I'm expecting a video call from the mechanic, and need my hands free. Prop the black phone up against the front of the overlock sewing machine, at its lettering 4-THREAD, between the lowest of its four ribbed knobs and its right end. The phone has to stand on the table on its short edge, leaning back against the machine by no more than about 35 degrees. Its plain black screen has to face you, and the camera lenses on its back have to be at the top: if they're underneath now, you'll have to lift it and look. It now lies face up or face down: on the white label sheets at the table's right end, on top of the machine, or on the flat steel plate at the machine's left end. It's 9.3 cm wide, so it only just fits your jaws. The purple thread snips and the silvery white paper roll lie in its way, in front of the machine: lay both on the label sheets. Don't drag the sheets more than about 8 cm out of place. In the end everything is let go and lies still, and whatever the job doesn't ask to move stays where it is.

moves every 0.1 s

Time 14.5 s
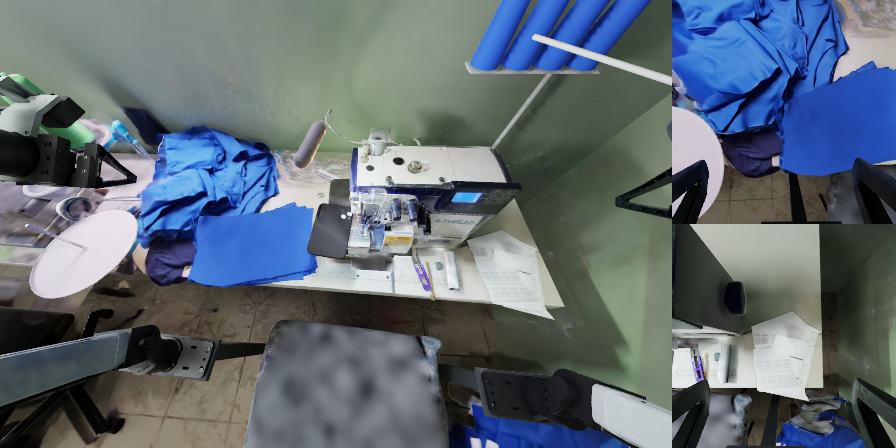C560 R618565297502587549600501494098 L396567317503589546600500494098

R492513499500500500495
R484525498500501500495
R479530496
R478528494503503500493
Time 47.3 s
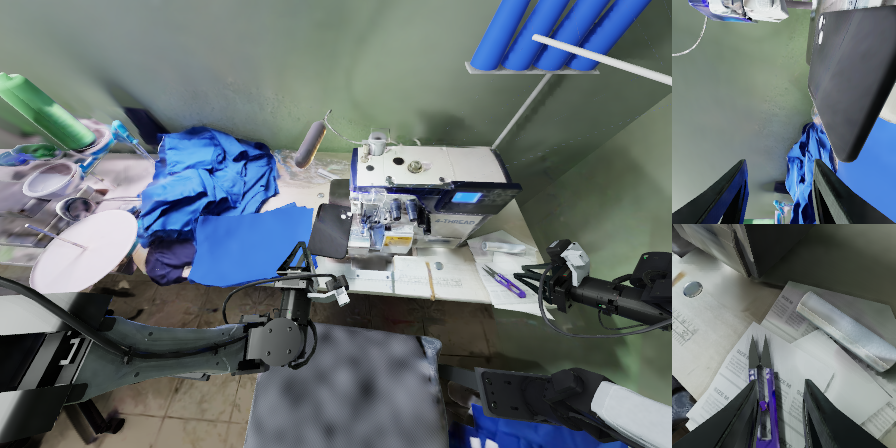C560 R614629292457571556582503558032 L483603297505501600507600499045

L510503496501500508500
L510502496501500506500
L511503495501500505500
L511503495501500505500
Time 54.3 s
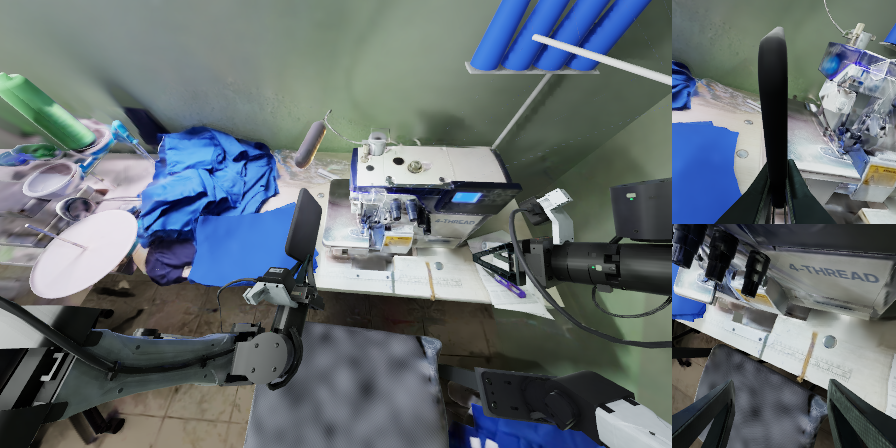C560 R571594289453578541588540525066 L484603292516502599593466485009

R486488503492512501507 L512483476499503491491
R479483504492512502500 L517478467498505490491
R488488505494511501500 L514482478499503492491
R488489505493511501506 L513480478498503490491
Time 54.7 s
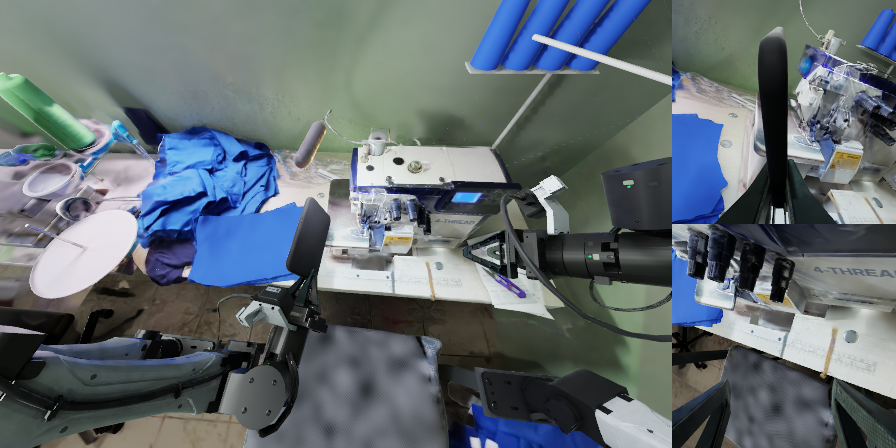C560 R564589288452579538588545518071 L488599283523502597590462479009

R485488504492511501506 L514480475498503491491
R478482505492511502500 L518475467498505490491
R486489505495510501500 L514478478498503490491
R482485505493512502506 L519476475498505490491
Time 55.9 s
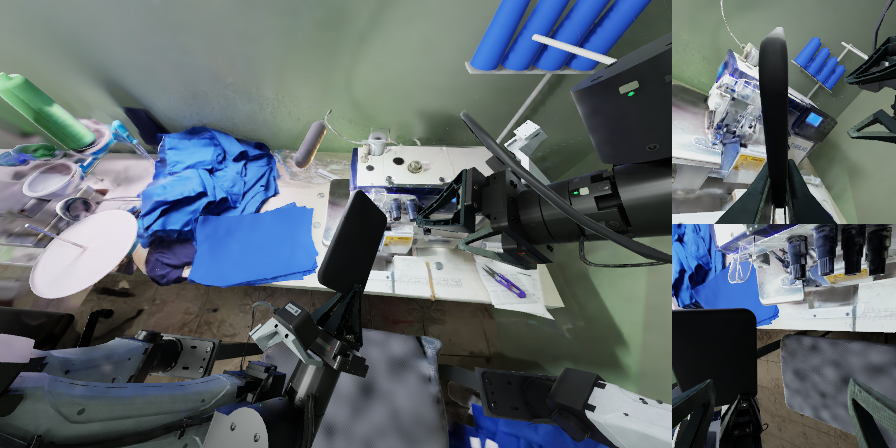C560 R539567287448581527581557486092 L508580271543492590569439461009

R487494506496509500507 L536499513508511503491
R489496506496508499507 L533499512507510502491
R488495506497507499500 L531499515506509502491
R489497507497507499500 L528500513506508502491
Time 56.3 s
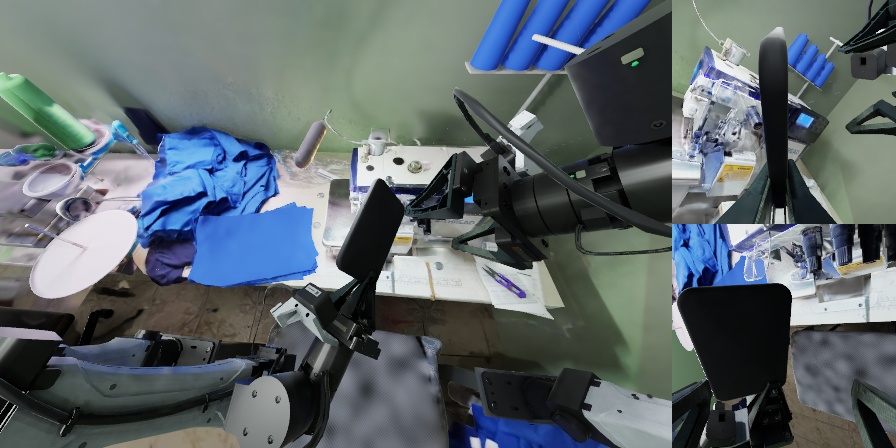C560 R534563286447581526578558479097 L515579277549487586566441454009

R492499506498506498500 L526500510505507501491
R493501506498506498500 L524502508505506502491
R494501506499505498500 L522502508504506501491
R494502507499505498500 L521502509504505501491
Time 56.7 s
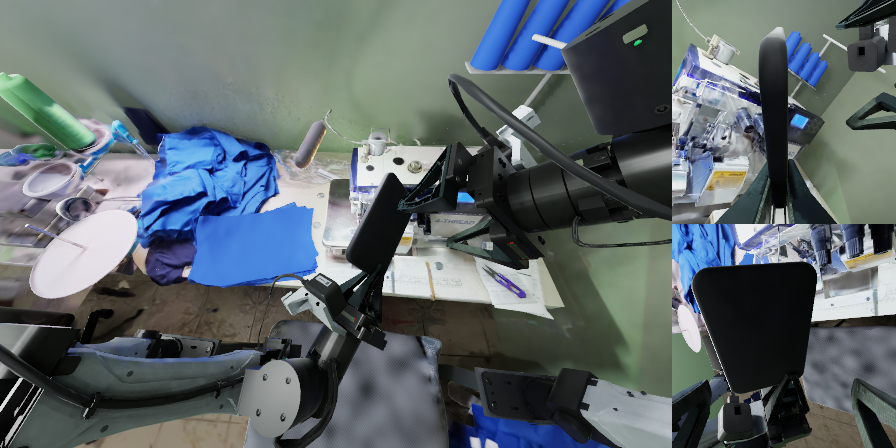C560 R532561286446580525577559475097 L518579279552485584564442450009

R495502506499505497500 L520501509504505501491
R495502506499504497500 L520502508504505501491
R496503506500504497500 L518502506503504501491
R498505507501503497500 L516502504503503501491
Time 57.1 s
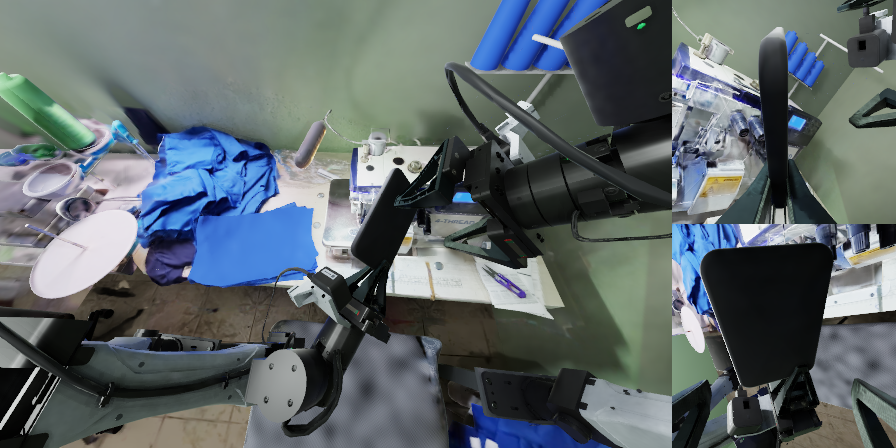C560 R530560286446580525576559473097 L520578281554484583563442448009

R499507507501503496500 L514502504503503501491
R499507507501503496500 L514503504502503502491
R499507507501503496500 L513503504502502502491
R499506506501502497500 L513503504502502502491
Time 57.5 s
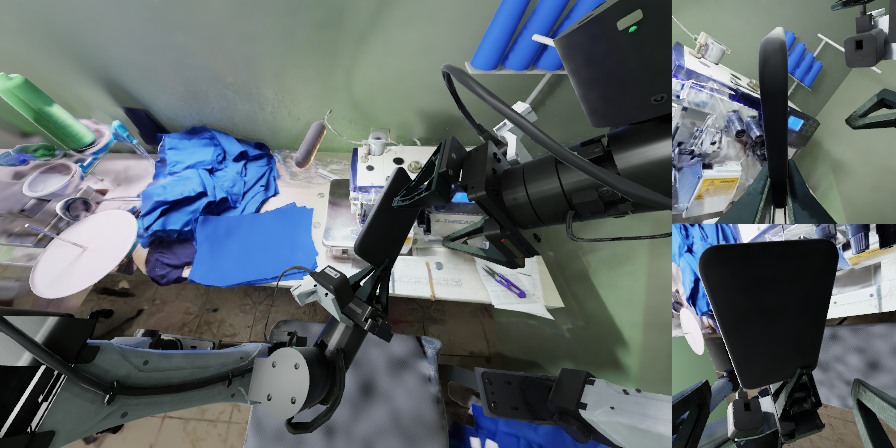C560 R530560286447581525576559472097 L521578281554483582562442447009

R500505505501502497500 L510503502502502502491
R501503504 L507503501502502502491
R500502502 L504501500
hold
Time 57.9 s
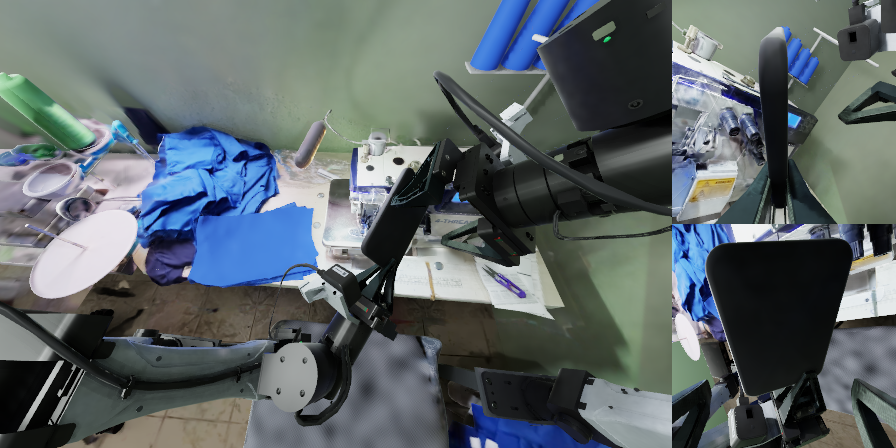C560 R530561288450582527577557471097 L523579281556483581562444445009

hold
hold
hold
hold
R494507505
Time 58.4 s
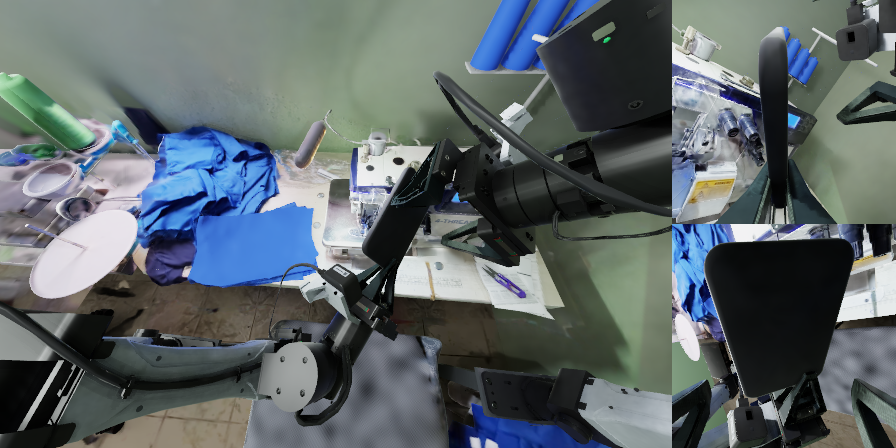C560 R530561288449582527577557471097 L523579281556483581562444445009

R489513510
R485521514
R486529513497500499500
R494529507496500498500
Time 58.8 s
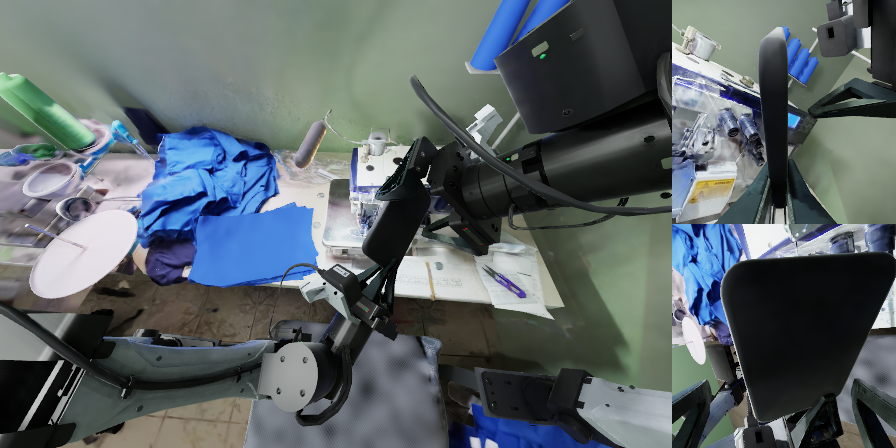C560 R525564292447580529575560473097 L523579281556483581562444445009

R503525501496500498500
R509520497497500499500
R511516496
R514511495
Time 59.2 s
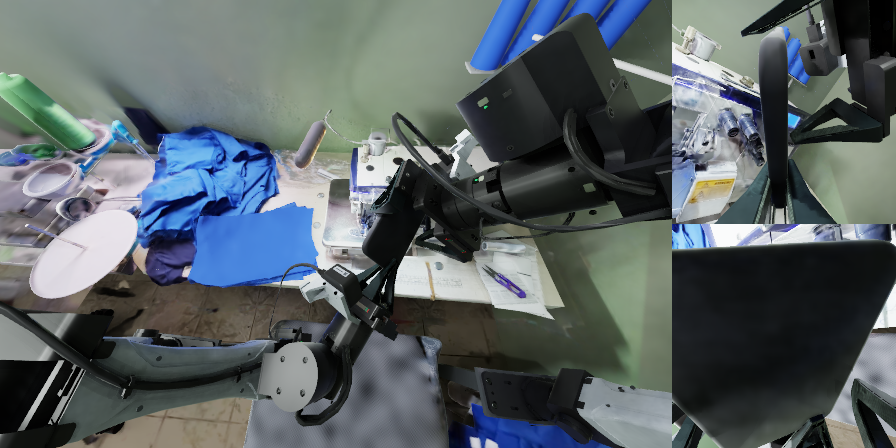C560 R526573293450583526577556470097 L523579281556483581562444445009

R515507495
R511506497503498506500
R507506499505496510500
R505506499507495512500 L498499501
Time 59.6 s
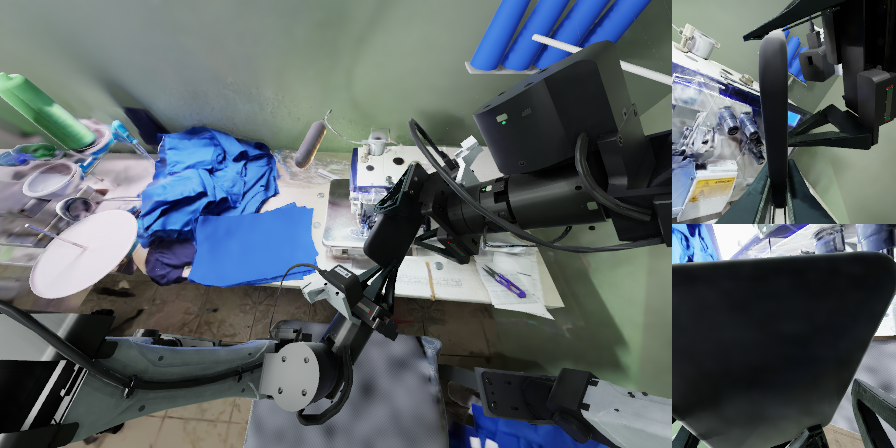C560 R526574294443576531572564474098 L524579281557483580562445444009

R504507498507494512500 L498499501
R504508497507493512500 L498499501
R504509497506493512500 L498499501
R501504496503495507500 L499499501
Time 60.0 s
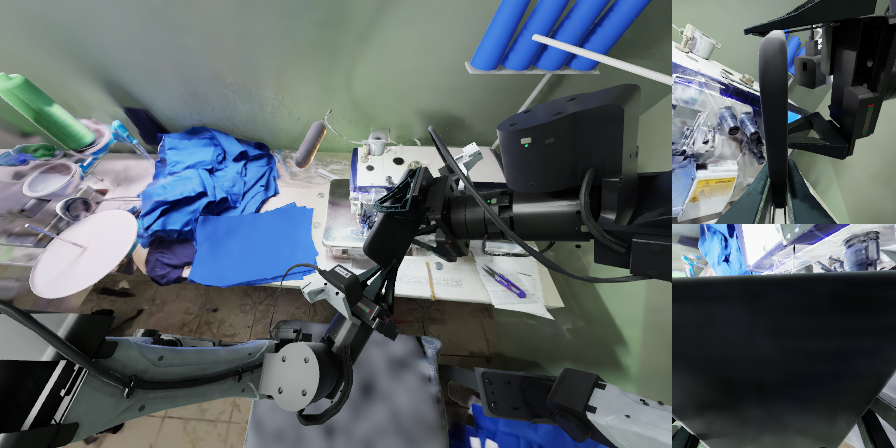C560 R524575296431564535562576484098 L524579281557483581562445444009

R499499496500496503500 L499499500
R500498496500497501483
R500498496500497501483
R501500496500498500489 L499499501
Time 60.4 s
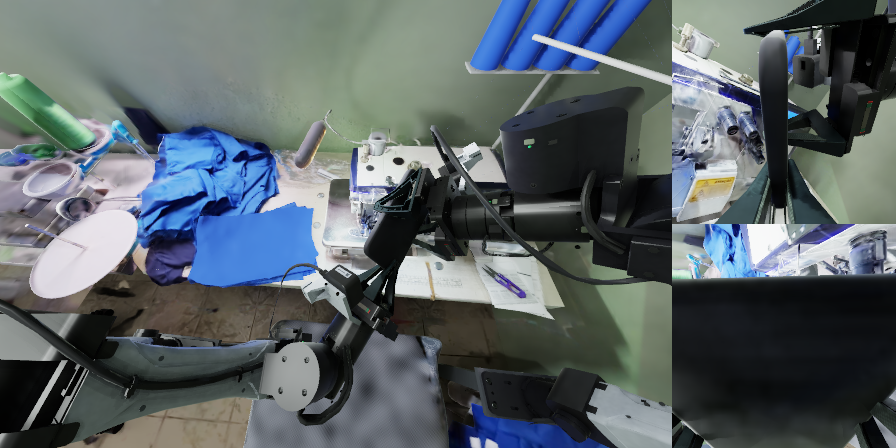C560 R524574296430562535561577485093 L524580281557483580562445444009

R501500497500498500489 L499499501
R502500497500498500489 L499498500
R502500497 L499499501
R501500496 L499499501
R500500496 L499498500
R501500496 L499498500
R500500496 L499499500
R500500496
R500500496
R500500496
R500500497 L499499500499499500524
R500500497 L499499501499499500524
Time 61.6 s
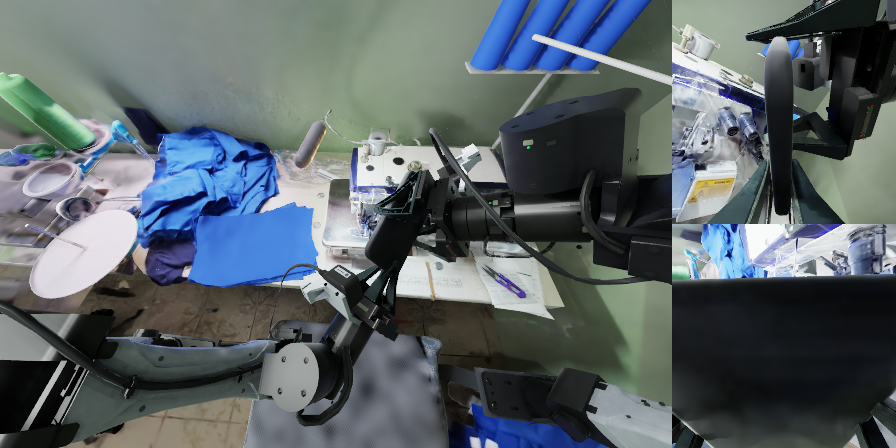C560 R524575294430564532563577486093 L523579281556483581562444445023

L499500501500500500518
R500494505502503502490 L501501498
R501494506501504502490 L502502498
R501496506501504502490 L502502498501502502500
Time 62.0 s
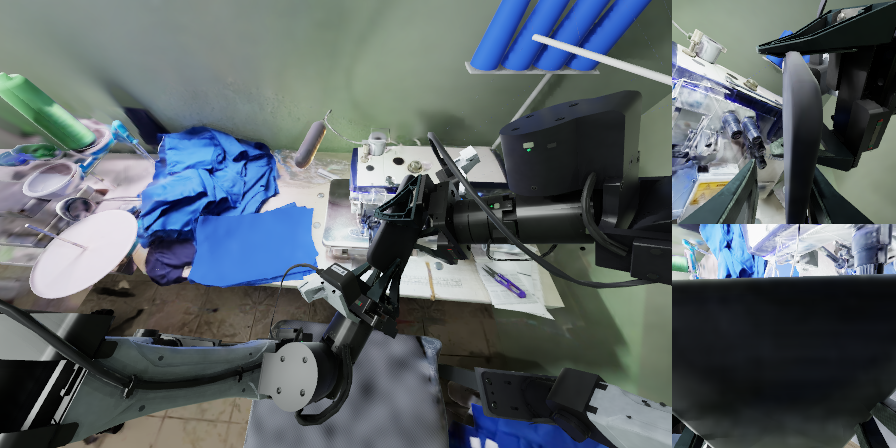C560 R524575293428563530563577488093 L523579282554482582562443447032

R501498505500504501490 L494505485501502502500
R501500504499504500490 L485508473
R502500504499503500490 L478511466
R514507500502504495490 L474512473501503505522
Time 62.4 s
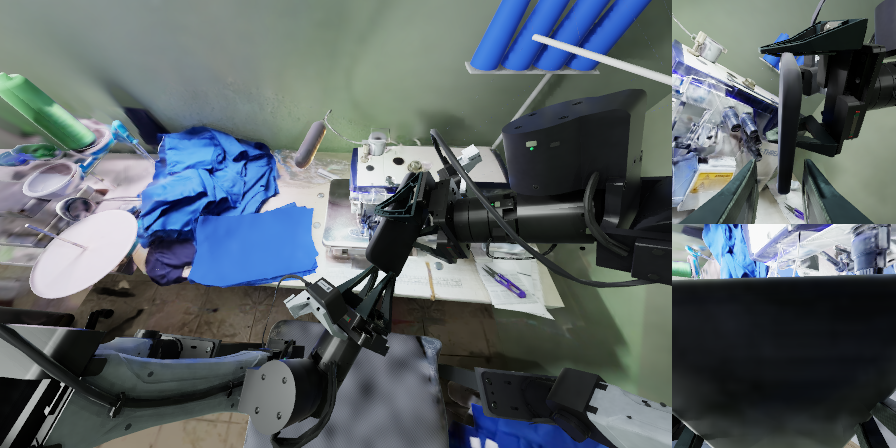C560 R524575294429563532562577486093 L519579275556481581559441445037

R527514496505504491490 L470511487501505506522
R535518493507505488490 L468507497501505504511
R539520493509504486490 L470503498501508502523
R540521494510504485490 L472505497501510502523
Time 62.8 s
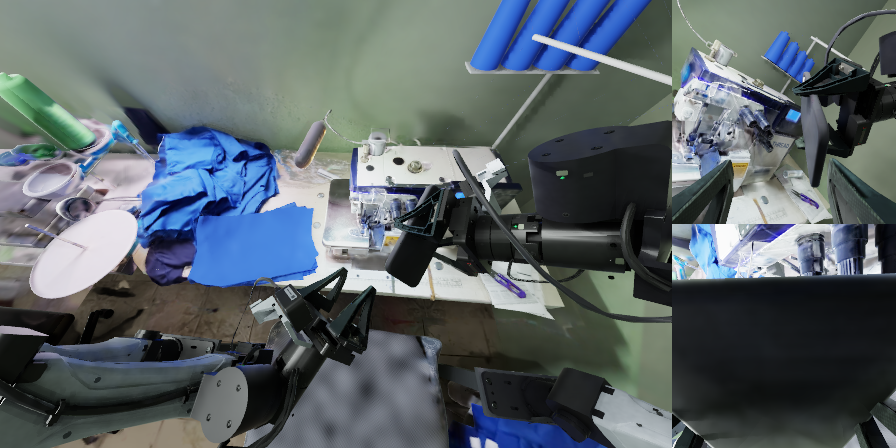C560 R534579290436567539568572487093 L508579274560482578558443442070

R540523495510504484490 L474506498500510502512
R541523496510504483490 L474507499500511501523
R541524496510504482490 L474508499500512502522
R540523496509504483490 L475509499500511502511
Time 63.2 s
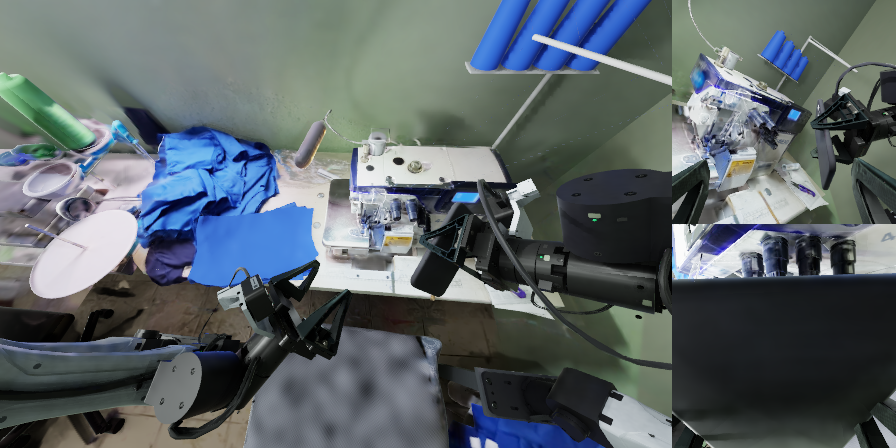C560 R547585287448571548577563490093 L497578275567482572553443437097

R541525497510504482490 L486507497500509501500
R542526499510505481490 L496509495500506502500
R535523500508504482490 L502512495501504504500
R534524503509505480490 L501513497501503504500
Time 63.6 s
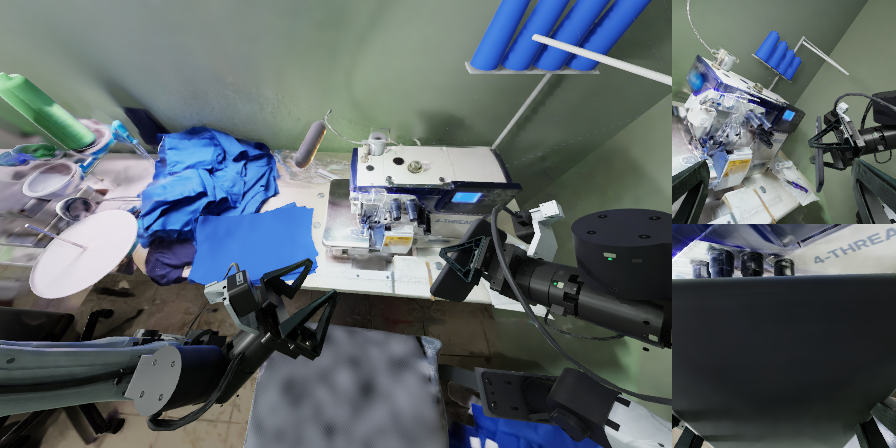C560 R557591286459572556583554491093 L495577275570481569549442435097

R536527505510506478490 L500513497501502504500
R537533510512506476490 L500513498500502504500
R535533515513505476490 L501510499500501503500
R526525513509503480490 L501507499
